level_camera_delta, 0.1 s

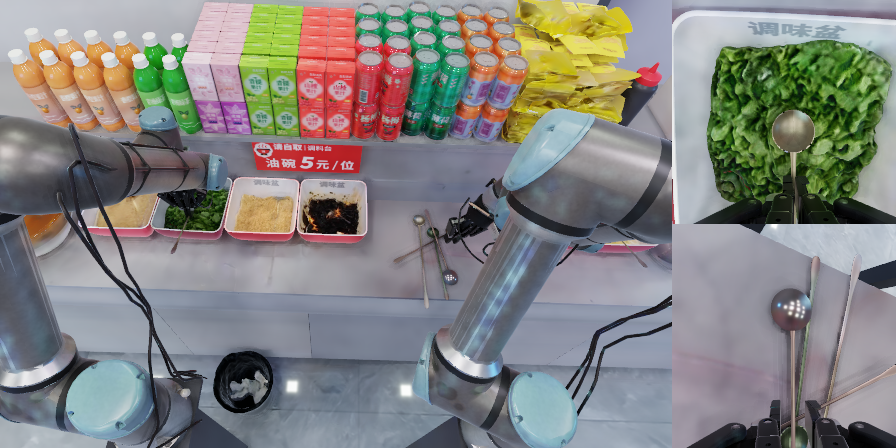R 353 989 619, -38 93 -2, -90 -37 -22, 23. L -385 953 671, -1 99 -12, 100 0 -1, 5. Camera 1052, 2 83 56, 100 -3 0

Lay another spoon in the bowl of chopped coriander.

R494512500500500500499 L500500500500500500495
